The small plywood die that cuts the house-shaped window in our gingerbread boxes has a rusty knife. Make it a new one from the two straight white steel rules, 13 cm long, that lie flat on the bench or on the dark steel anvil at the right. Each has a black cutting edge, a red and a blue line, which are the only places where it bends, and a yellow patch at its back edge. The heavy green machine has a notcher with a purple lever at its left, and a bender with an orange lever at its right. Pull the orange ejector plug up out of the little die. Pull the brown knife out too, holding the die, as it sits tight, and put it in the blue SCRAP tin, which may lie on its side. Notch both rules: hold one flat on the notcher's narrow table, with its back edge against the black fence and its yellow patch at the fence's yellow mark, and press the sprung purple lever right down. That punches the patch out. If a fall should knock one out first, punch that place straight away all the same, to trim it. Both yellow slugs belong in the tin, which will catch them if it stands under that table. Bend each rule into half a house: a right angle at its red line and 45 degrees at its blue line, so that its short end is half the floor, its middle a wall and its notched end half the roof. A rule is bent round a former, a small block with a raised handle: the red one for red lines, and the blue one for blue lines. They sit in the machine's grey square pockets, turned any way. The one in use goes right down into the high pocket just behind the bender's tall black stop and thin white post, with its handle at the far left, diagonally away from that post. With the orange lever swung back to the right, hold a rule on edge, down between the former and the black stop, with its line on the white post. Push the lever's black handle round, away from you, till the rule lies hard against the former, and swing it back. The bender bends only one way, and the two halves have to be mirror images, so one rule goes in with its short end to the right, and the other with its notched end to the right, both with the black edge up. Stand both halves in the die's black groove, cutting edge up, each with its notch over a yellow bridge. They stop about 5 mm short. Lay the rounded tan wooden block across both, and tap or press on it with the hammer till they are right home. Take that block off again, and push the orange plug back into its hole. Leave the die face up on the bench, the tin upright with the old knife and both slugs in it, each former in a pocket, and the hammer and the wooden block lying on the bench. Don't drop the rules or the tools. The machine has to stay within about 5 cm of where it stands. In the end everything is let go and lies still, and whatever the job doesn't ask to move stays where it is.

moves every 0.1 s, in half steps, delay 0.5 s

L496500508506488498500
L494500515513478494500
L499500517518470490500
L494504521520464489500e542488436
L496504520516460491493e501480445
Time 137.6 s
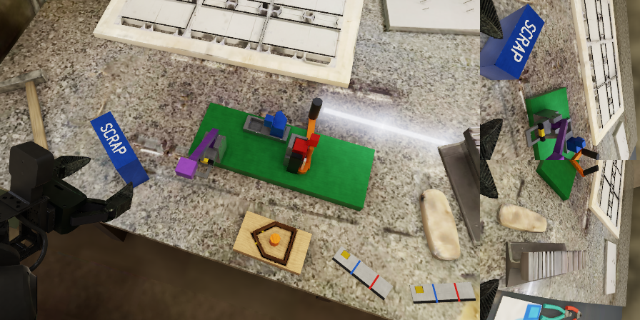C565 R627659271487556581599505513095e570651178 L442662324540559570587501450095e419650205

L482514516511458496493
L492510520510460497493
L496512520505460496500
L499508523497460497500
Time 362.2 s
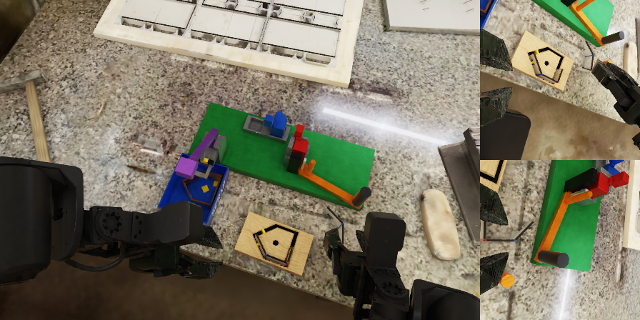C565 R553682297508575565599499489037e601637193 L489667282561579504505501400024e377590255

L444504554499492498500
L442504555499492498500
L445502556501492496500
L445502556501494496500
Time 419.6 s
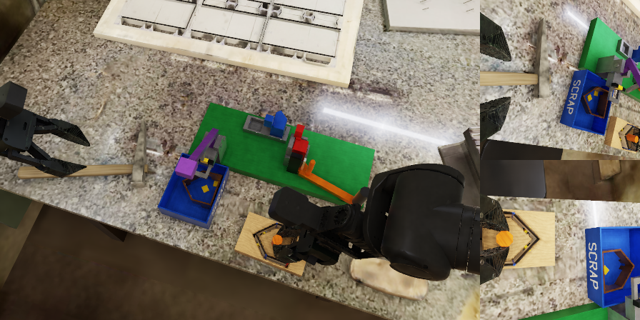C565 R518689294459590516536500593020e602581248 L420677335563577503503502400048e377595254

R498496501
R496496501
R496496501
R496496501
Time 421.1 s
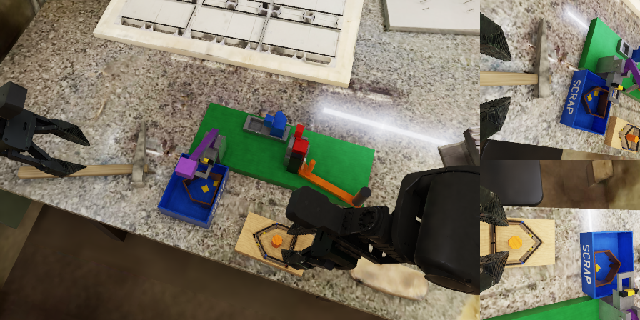C565 R524678290454587518537500593033e610576238 L420677335563577503503502400048e377595254

R514490504
R499494504
R499494504
R499494504
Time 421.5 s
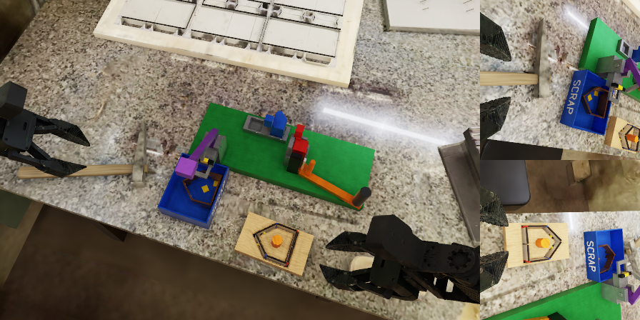C565 R539671282444579526542500591033e625577213 L420677335563577503503502400048e377595254

R500494506
R499496504
R499496504
R501496504
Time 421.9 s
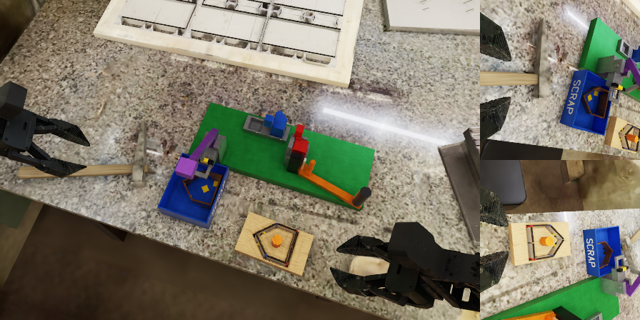C565 R542670281442577528544500590033e626576207 L420677335563577503503502400048e377595254

R501496504
R499496504
R499494504
R499494504
R499494504
R499496504
R499496504
R499496504
R499496504
R499496504
R499496503
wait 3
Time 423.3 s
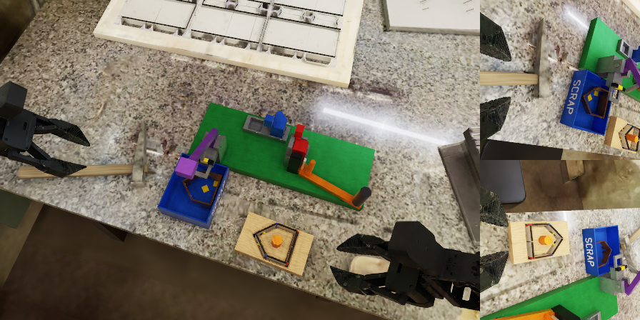C565 R542670281442577528544500590033e626576207 L420677335563577503503502400048e377595254

done
